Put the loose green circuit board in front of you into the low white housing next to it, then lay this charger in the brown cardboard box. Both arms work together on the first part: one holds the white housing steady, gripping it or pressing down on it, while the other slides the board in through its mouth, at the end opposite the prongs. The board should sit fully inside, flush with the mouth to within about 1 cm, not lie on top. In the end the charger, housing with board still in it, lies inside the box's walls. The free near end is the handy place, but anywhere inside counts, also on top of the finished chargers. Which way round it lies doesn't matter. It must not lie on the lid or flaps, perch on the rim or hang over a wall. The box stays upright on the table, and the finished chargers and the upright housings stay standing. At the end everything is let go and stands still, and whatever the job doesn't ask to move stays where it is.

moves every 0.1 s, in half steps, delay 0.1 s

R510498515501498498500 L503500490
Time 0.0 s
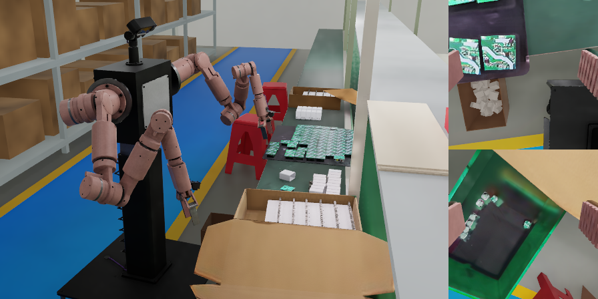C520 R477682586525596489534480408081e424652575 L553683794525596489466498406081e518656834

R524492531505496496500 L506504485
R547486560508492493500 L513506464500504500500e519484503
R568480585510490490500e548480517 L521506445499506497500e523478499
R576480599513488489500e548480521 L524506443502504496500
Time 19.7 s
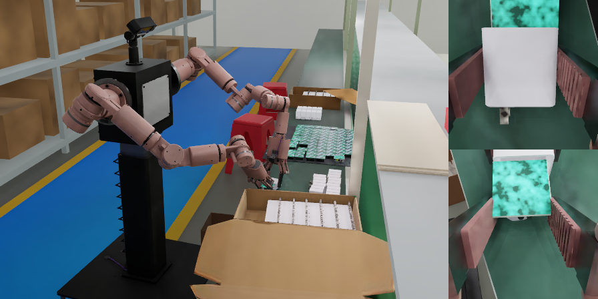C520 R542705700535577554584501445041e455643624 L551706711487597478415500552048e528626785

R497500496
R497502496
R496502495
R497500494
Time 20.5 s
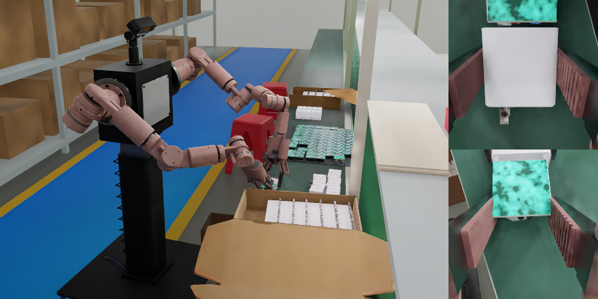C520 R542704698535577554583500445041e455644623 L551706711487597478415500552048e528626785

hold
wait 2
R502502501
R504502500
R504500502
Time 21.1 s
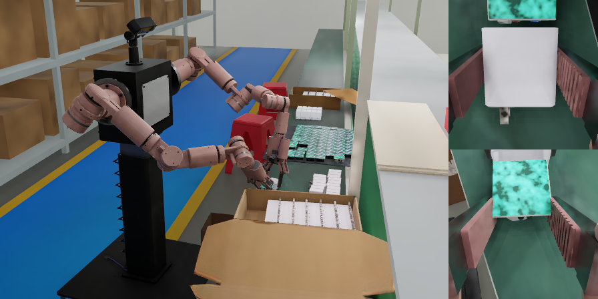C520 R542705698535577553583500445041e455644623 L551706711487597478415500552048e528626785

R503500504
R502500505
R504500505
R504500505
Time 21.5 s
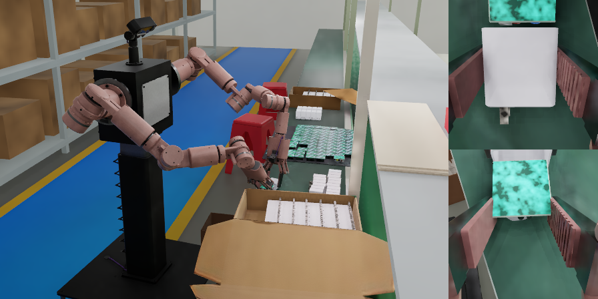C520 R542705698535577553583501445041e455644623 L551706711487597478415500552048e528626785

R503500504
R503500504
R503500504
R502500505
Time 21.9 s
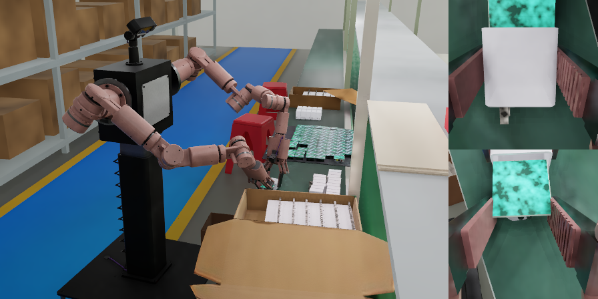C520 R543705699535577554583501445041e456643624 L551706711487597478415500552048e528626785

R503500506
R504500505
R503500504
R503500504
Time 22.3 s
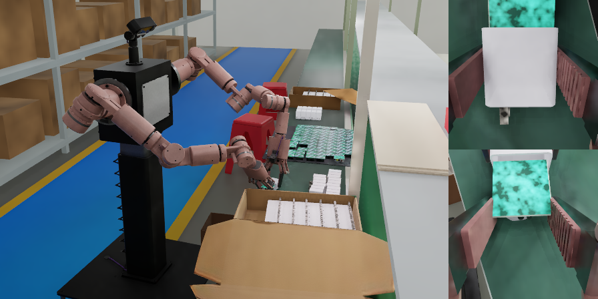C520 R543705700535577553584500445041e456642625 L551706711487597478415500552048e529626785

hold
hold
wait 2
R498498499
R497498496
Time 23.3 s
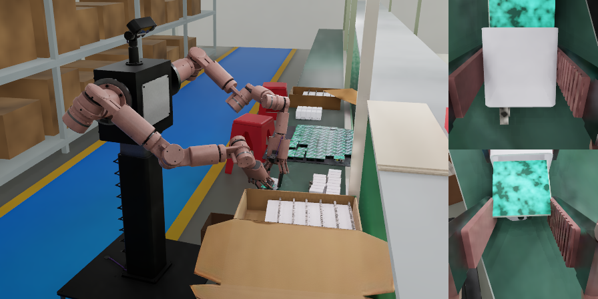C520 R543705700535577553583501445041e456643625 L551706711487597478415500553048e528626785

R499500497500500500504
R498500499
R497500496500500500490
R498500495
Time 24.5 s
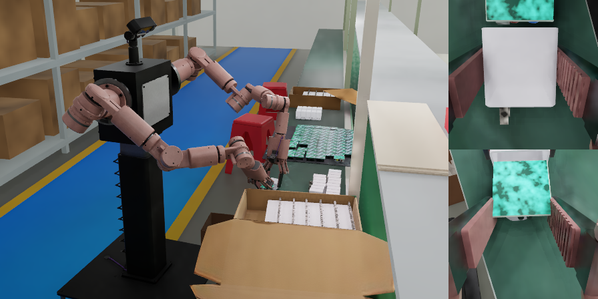C520 R542705698535577554583500445040e455644623 L551706711487597478415500553048e528626785

R500500500500498500490
R502498501
R501500503
R502500505500500500504
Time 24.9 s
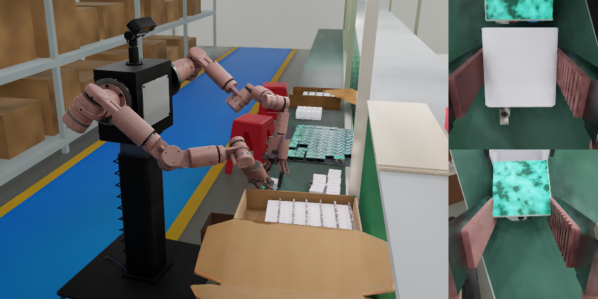C520 R542705698535577554584500445040e455644623 L551706711487597478415500553048e528626785

R503500504
R503498504500498500490
R502498505
R503500506
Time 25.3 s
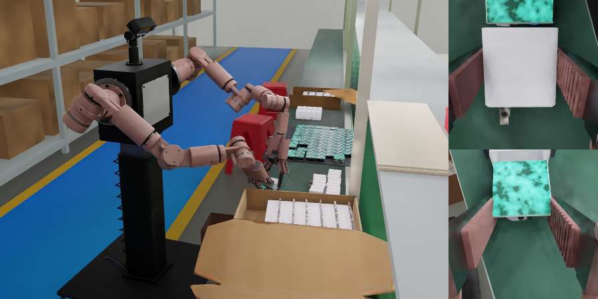C520 R543705699534577554584501446040e456643624 L551706711487597478415500553048e528626785

R504500505500500500504
R503498504
R502498505500500500490
R502500505
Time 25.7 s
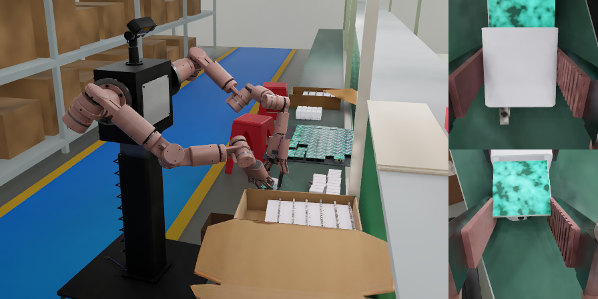C520 R543705700534577554584501445040e456643625 L551706711487597478415500553048e528626785

R502500505
R503500504500498500504
R503500504
R501498503500500500490
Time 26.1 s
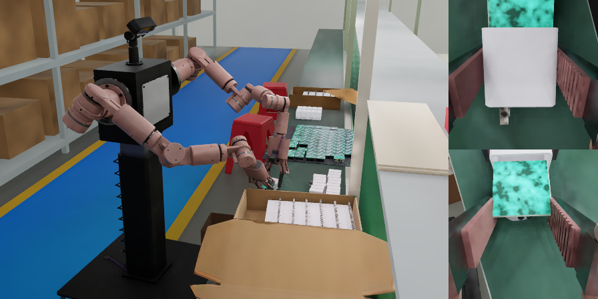C520 R543705700534577553584500446040e456642625 L551706711487597478415500552048e529626785

hold
hold
R502500501501500498504
hold
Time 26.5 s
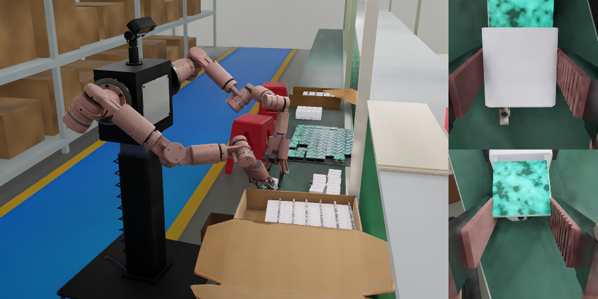C520 R543705700534577553584500446040e456642626 L551706711487597478415500552048e529626785

R500500500500500500490
hold
hold
R498500499500500500504
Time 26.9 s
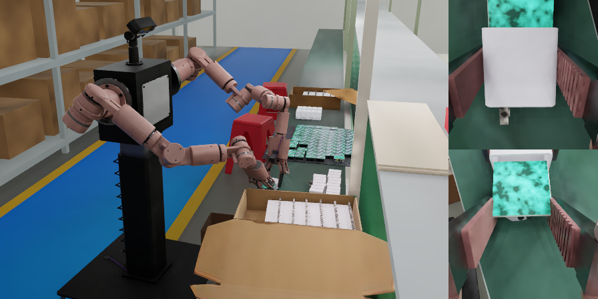C520 R543705700534577553584500446040e456642625 L551706711487597478415500552048e529626785

R497498496
R496498495500500500490
R496500495
R497500496500500500504
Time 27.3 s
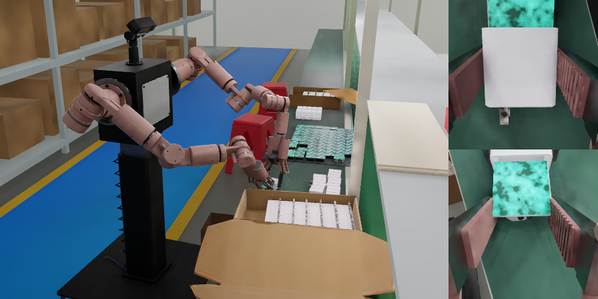C520 R543705700535577554584500446040e456643625 L551706711487597478415500553048e528626785

R497500496
R497500496500500500490
R497500496
R497502496500500500504
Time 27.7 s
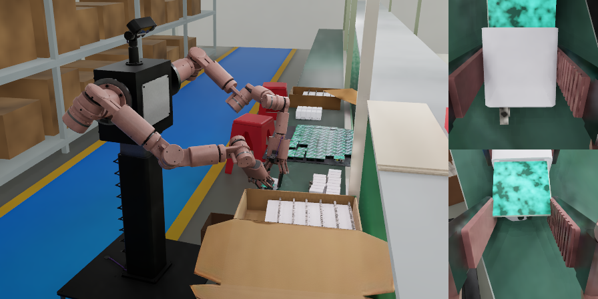C520 R543704700535577554584500446040e455643624 L551706711487597478415500553048e528626785

R498502495
R497500494500500500490
R496500495
R497500496500498500504
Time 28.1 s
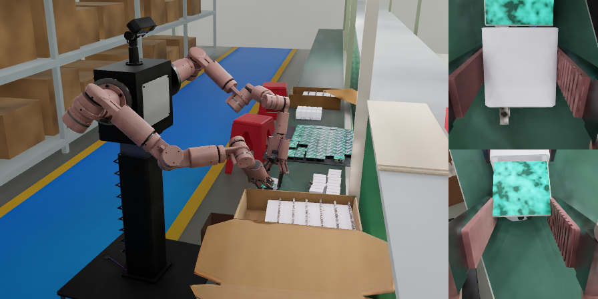C520 R543704699535576554584500445040e455644623 L551706711487597478415500553048e528626785

R497500496
R497500496500500500490
hold
R500500500500500500504
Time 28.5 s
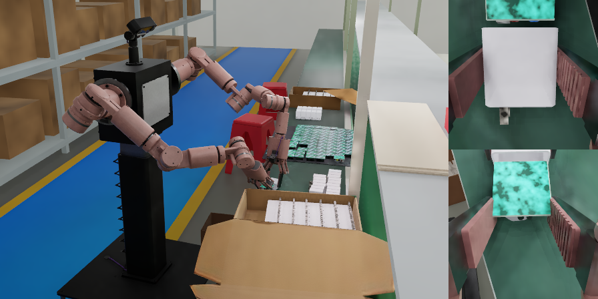C520 R542704698535576554584500446040e455644622 L551706711487597478415500553048e528626785

hold
R500502500500500500490
hold
R502500501500500500504
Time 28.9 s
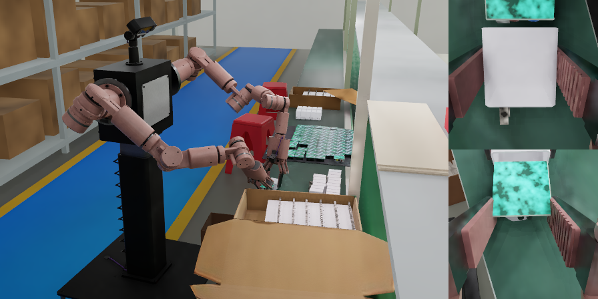C520 R542704698535576554584500446040e455644622 L551706711487597478415500553048e528626785

R503500504
R502500505500500500490
R502500505
R504500505500498500504
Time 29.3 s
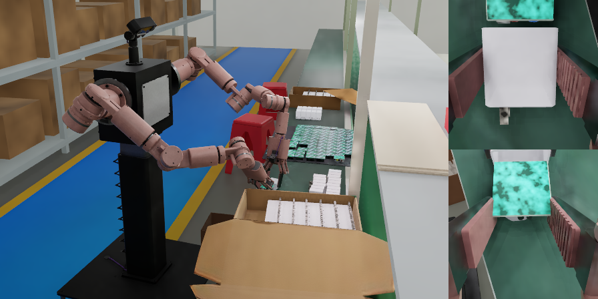C520 R542705698535577554584501446040e455644623 L551706711487597478415500553048e528626785

R504500505
R504498505500500500490
hold
R501500503500500500504
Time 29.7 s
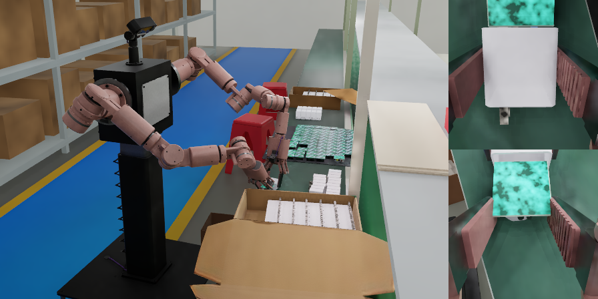C520 R543705699534577554584501446040e456643624 L551706711487597478415500553048e528626785

R503502504
R504500505500502500490
R503500504
R503500504500500500504
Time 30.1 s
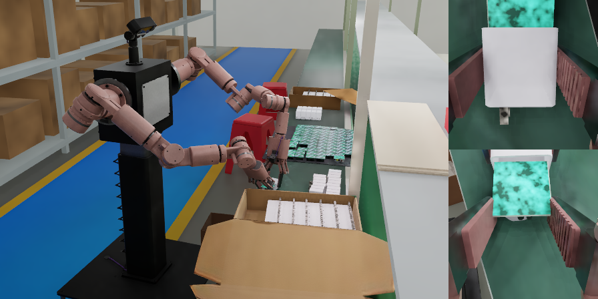C520 R543705699534577554584501446040e456643625 L551706711487597478415500553048e528626785

R503500506
R503500504500500500490
hold
R501500503500500500504
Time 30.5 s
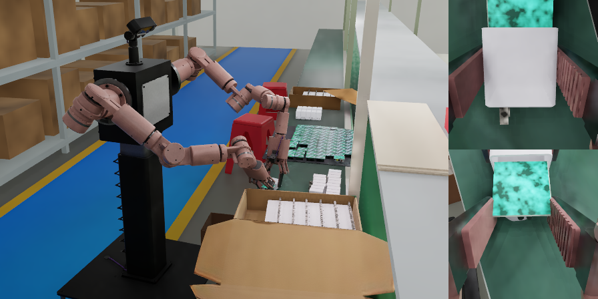C520 R543705700534577554584500446040e456642626 L551706711487597478415500552048e529626785

hold
R500500500500500500490
R500500500
R501500503500500500504
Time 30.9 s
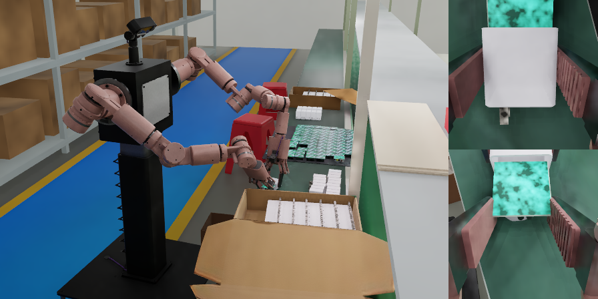C520 R543705700534577554584500446040e456642626 L551706711487597478415500552048e529626785

R500500500
R497498496500500500490
R497500494
R498500495500500500504
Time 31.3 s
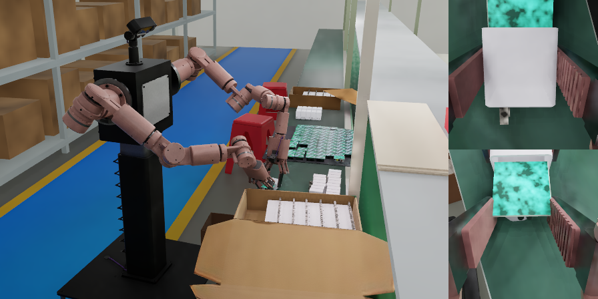C520 R543705700534577554584500446040e456642625 L551706711487597478415500553048e528626785

R497500496
R497500496500500500490
hold
R499502497500500500504
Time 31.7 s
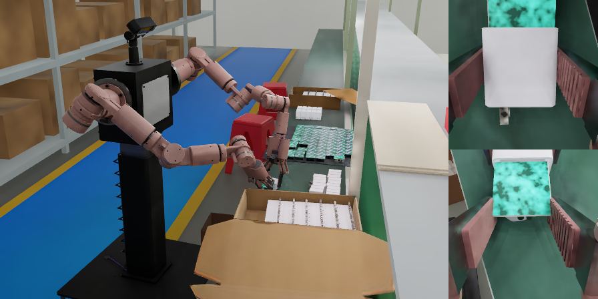C520 R543704700534577554584500446040e456643625 L551706711487597478415500553048e528626785

R497500496
R497500494
R498500495500500500490
R497502496
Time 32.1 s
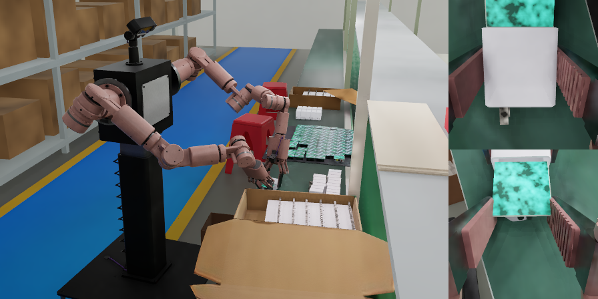C520 R543704699535577554584500446040e456643624 L551706711487597478415500553048e528626785

R497502496500500500504
R498500495
hold
R499500497500500500490
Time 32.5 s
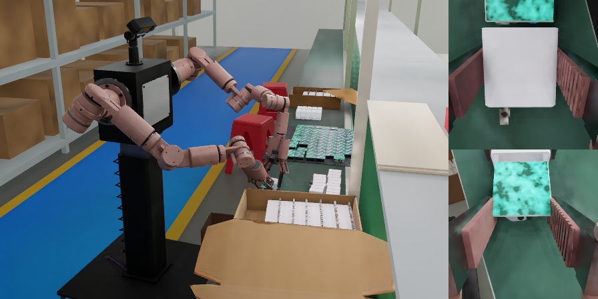C520 R542704698535577554584500446040e455643623 L551706711487597478415500553048e528626785

R500502500
R500502500500500500504
hold
R500500500500500500490
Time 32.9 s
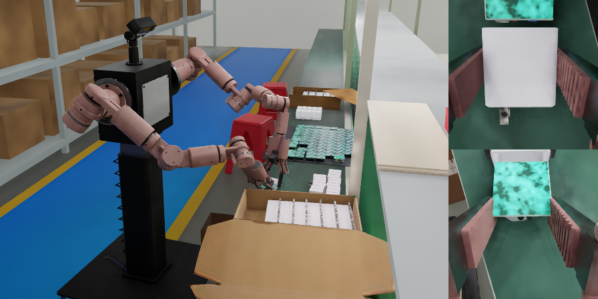C520 R542704698534577554584500446040e455644623 L551706711487597478415500553048e528626785

hold
R500500500500500500504
R499500502500498500500
R502500505500498500490
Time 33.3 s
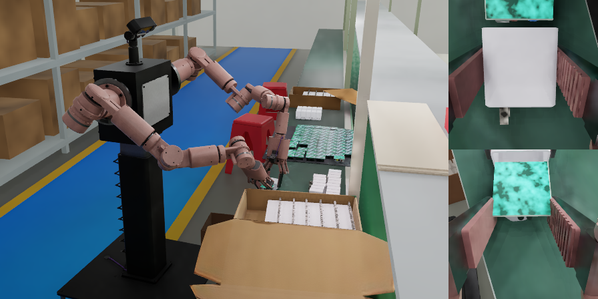C520 R542704698534577554584500446040e455644623 L551706711487597478415500553048e528626785

R504500505
R503498506500500500504
R502498505
R502500505500500500490
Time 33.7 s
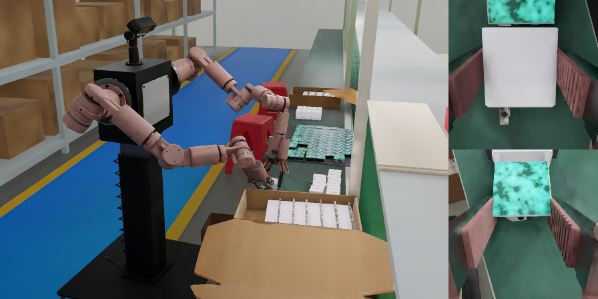C520 R542705699534577554585501447040e456643624 L551706711487597478415500553048e528626785

R503500504
R501500503500498500504
R501500503
R503500504500500500490
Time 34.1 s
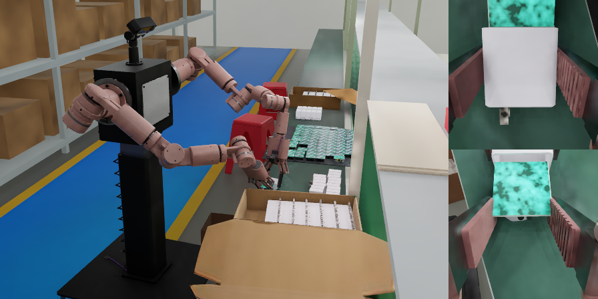C520 R543705699533577554585500447040e456642624 L551706711487597478415500553048e528626785

R503498504
R502500505500500500504
R502500505
R502498505500500500490
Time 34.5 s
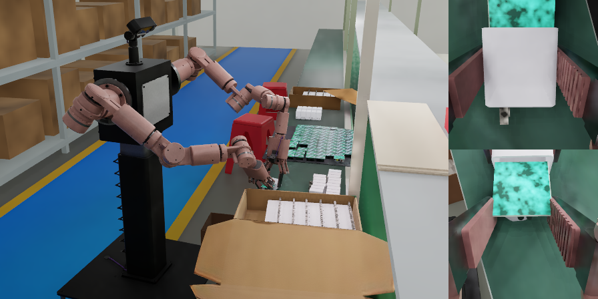C520 R543705700533577554585500447040e456642625 L551706711487597478415500553048e528626785

R503498504
R503500504500500500504
hold
R499498502500500500490
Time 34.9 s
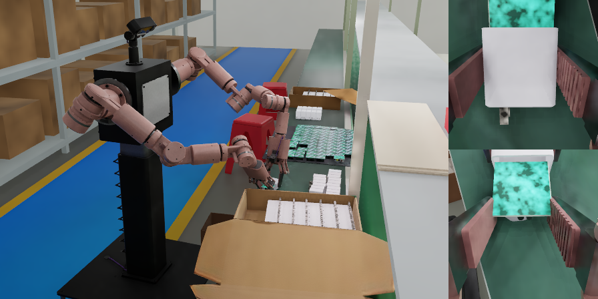C520 R543705700533578553585500447040e457641626 L551706711487597478415500552048e529626785

hold
R500500500502500501504
hold
R500500500500500500490
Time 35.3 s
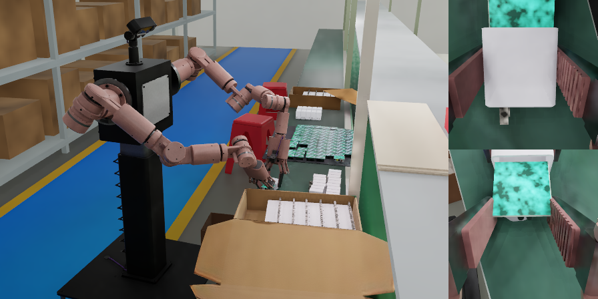C520 R543705700533577554585501447040e457641626 L551706711487597478415500552048e529626785

hold
R500500500500500500504
R498500499
R497500496
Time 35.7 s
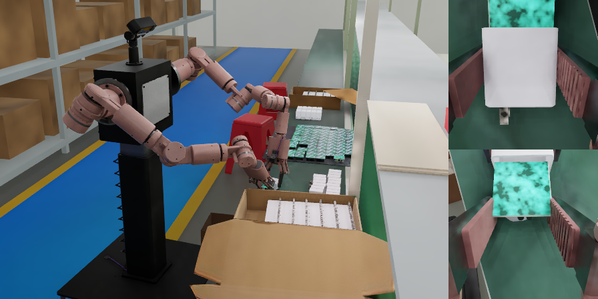C520 R543705700533578554585500447040e457641626 L551706711487597478415500552048e529626785

R498500495500500500490
R497500494
R496500495500498500504
R497500496
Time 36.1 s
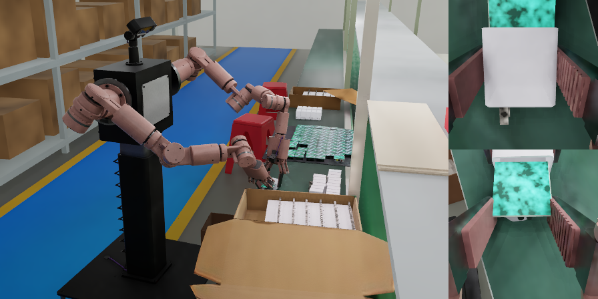C520 R543705700533577554585501447040e456642625 L551706711487597478415500552048e528626785

R499500497500500500490
R497502496
R496502495500500500504
R496500495
